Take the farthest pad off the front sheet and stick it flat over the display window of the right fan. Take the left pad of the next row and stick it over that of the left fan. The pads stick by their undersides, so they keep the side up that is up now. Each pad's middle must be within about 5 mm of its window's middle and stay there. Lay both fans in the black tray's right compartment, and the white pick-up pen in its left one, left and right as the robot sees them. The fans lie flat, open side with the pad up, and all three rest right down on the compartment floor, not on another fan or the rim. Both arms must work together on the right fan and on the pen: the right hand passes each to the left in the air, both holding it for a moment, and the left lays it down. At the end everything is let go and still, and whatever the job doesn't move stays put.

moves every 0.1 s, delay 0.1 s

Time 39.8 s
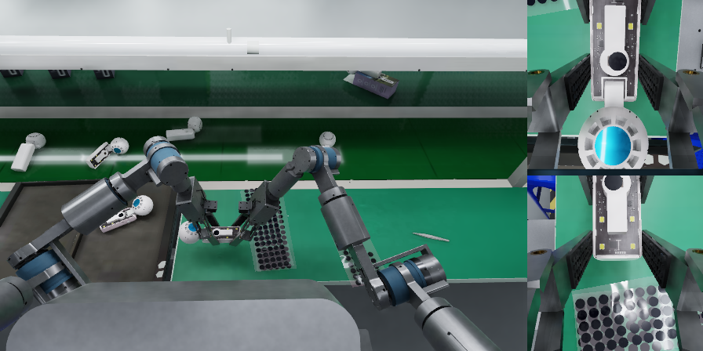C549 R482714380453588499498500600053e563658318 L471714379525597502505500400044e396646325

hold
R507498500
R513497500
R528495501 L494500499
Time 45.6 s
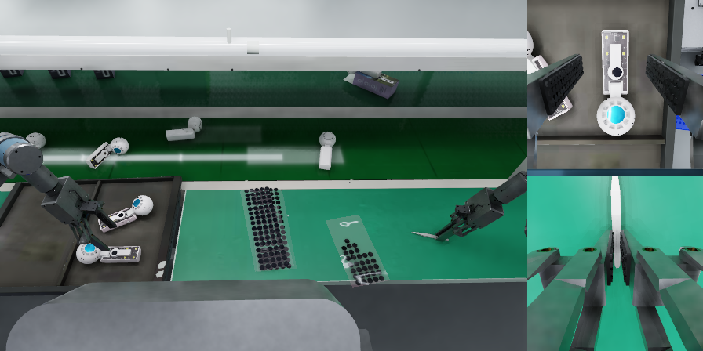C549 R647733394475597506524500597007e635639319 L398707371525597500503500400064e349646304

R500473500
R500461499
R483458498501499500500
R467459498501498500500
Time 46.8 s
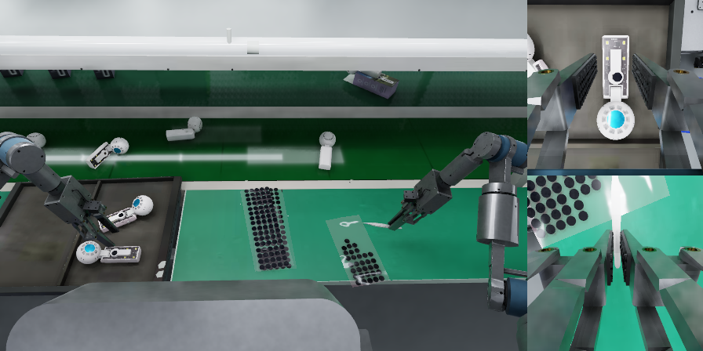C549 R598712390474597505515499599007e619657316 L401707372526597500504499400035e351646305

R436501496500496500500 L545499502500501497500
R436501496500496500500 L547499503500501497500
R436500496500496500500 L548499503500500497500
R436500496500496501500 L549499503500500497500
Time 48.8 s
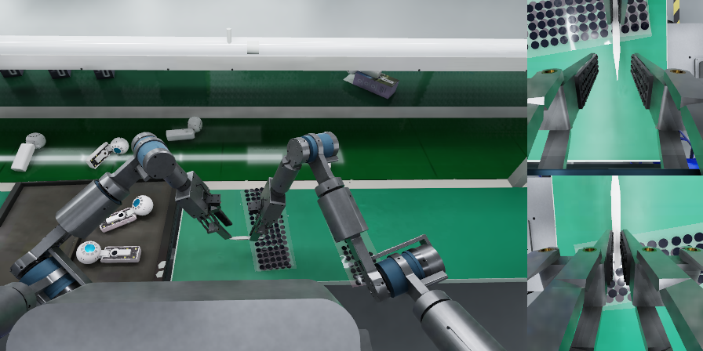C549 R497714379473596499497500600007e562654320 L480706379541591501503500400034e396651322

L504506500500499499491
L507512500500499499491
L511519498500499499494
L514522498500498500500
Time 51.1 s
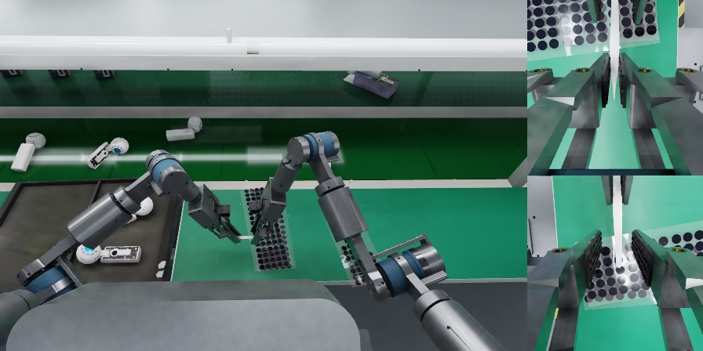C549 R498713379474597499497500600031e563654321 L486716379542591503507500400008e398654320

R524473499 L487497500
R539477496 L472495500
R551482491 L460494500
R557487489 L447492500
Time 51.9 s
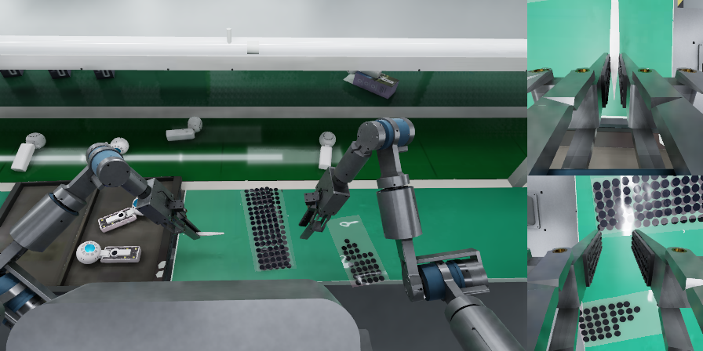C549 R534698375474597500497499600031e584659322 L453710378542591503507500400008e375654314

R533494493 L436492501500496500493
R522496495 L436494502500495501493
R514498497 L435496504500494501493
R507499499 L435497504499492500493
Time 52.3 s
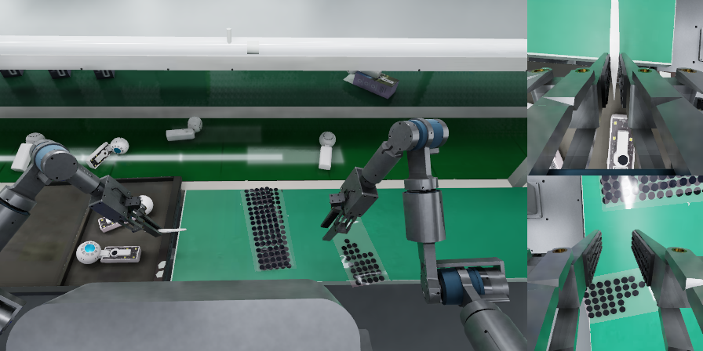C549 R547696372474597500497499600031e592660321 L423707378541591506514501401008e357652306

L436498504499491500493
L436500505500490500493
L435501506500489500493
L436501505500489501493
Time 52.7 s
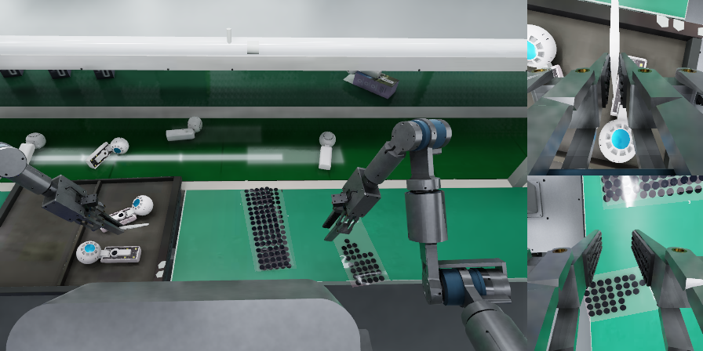C549 R548696372474597500497499600031e593660320 L399706378541591511525500403008e347649298

L436500505500489501493
L436500505500489500493e486495486
L436500506500489500493e489494489
L436500506499489500493
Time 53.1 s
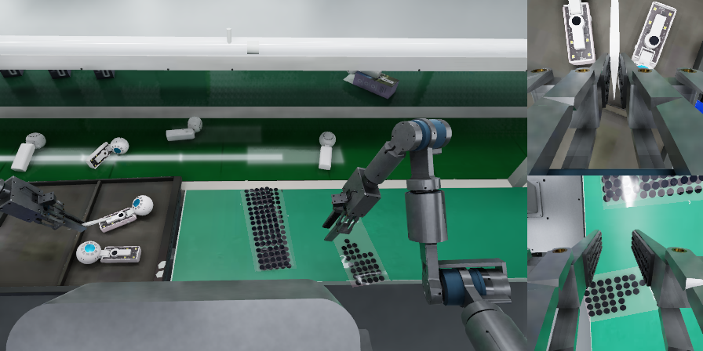C549 R548696372474597500497499600031e592660320 L369706380538591518542500409008e339646291

L436500506500488500493
Re495501499 L440502505500489500493
Re495501499 L442505505500490500493
L454512505500493500493
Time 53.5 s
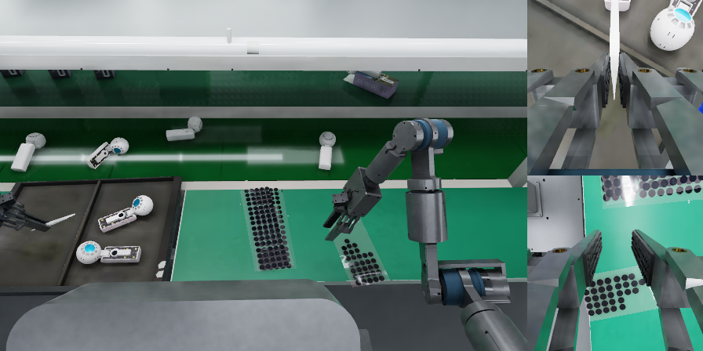C549 R548695372474597500497499600031e592660320 L346708381535591522555499416008e335642288

L465519503500495500493
L476525501500497500493
L483529501
L487532501
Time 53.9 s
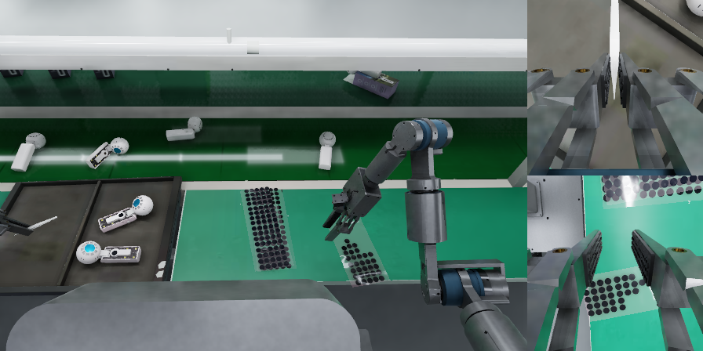C549 R548695372474597500497499600031e592660320 L331717381533591525560500420008e335639290

L489532501
L492526500
L495519500
L498512500
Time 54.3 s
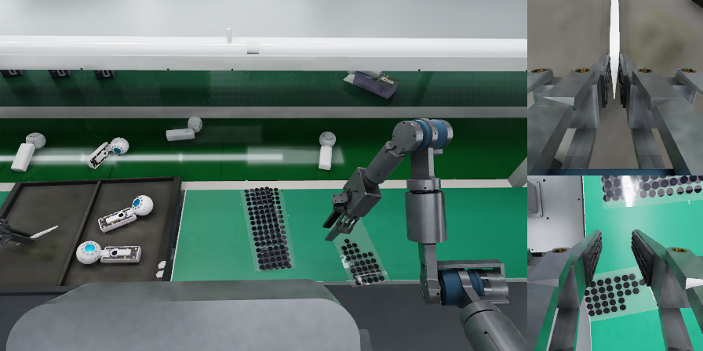C549 R548695372474597500497499600031e592660320 L328728381534591525560499420008e337640292

L499509500
L500505501
L500501500
hold
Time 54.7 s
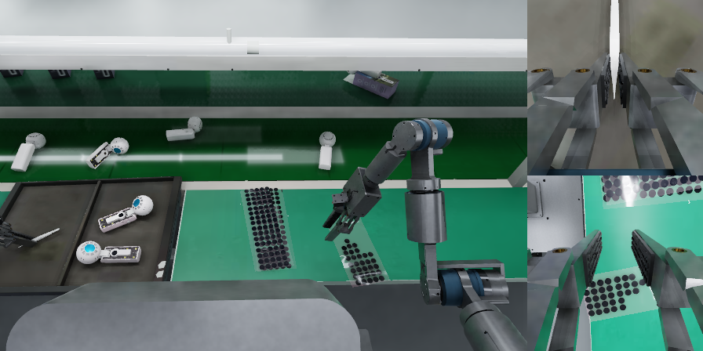C549 R548695372474597500497499600031e592660320 L327731381534591525560499420008e337640293

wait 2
L500500500500500500525
L500500500500500500525
L500500500500500500520
hold
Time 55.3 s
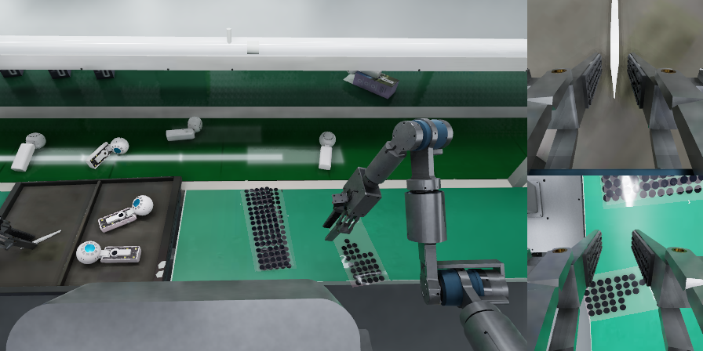C549 R548695372474597500497499600031e592660320 L327731381534591525560499420028e337640293

L499494499
L498489497
L496478494
L494468491
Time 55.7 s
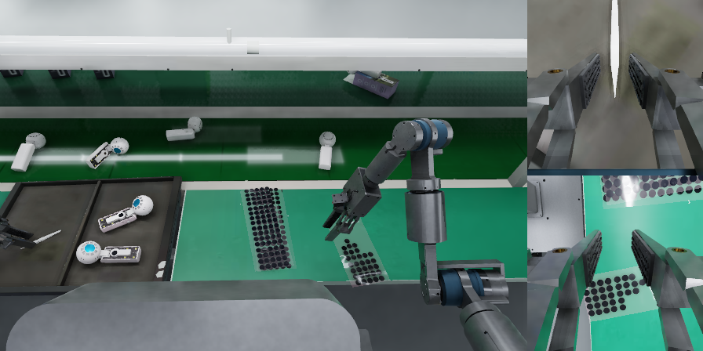C549 R548695372474597500497499600031e592660320 L327726380533591525560500420030e336639291

L492461489
L491458487
L493464489
L494471492
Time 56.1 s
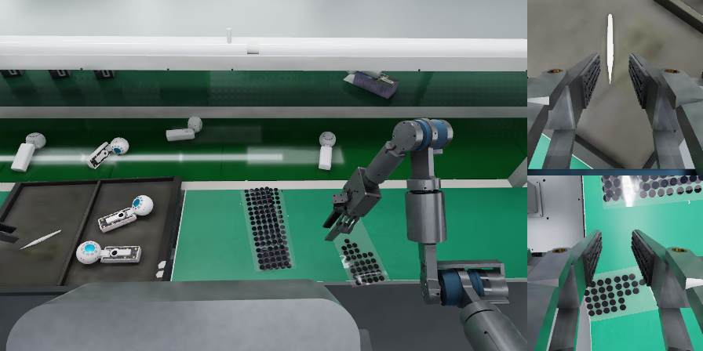C549 R548695372474597500497499600031e592660320 L323710375533591525560500420030e331636287

L496480495
L497487497
L499494498
L500498499
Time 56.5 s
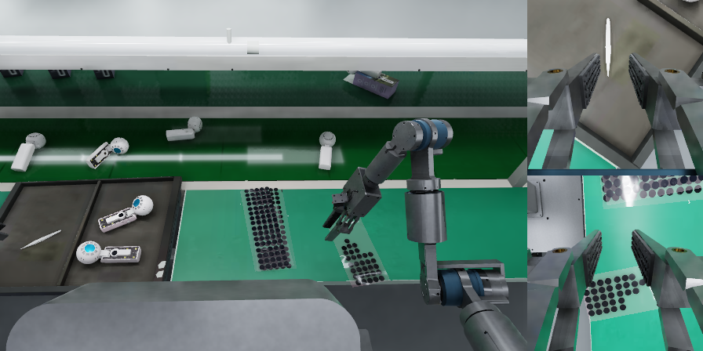C549 R548695372474597500497499600031e592660320 L323704374533591525560500420030e330634285

hold
hold
hold
hold
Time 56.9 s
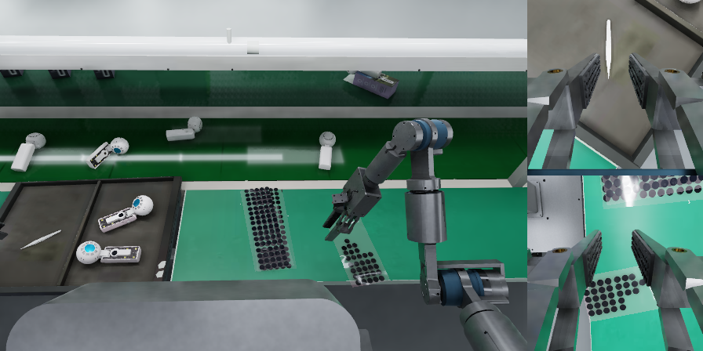C549 R548695372474597500497499600031e592660320 L323704374533591525560500420030e330634285

hold
hold
hold
hold
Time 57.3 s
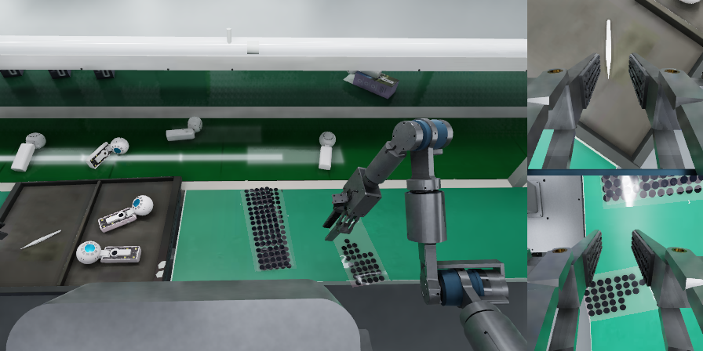C549 R548695372474597500497499600031e592660320 L323704374533591525560500420030e329634285

hold
hold
hold
hold
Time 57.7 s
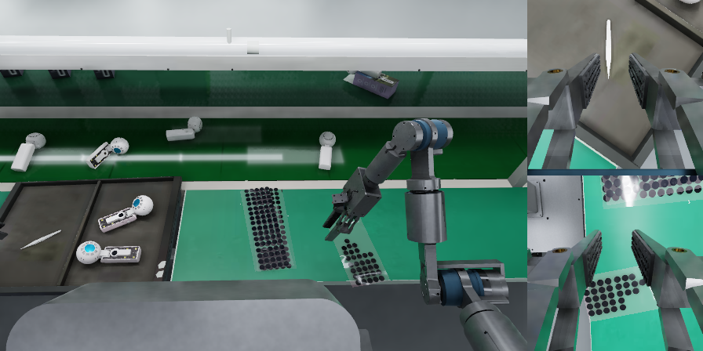C549 R548695372474597500497499600031e592660320 L323704374533591525560500420030e329634285

done
